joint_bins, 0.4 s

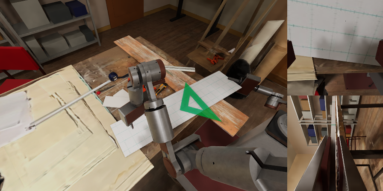R joints 70 -97 -65 -73 122 57 -48, 349 -333 18, 94 34 -1, -1 -1 -100, 5. L joints -115 -88 103 -108 -12 131 -19, 466 416 133, -2 -3 -100, -1 -100 3, 84. Camera 222 595 725, 46 -39 -79, -64 -76 0

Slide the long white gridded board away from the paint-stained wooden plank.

132 131 115 130 132 119 126 0 128 128 128 128 128 128 128 255
